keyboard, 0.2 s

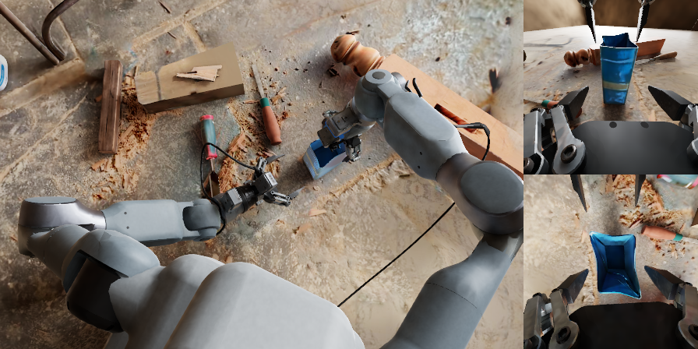R 188 1241 317, -17 98 -11, -50 1 87, 99. L 88 1281 257, 80 34 49, 52 0 -85, 101. Camera 1431, 0 98 19, 100 0 0

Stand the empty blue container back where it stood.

R> a1 f7 s1
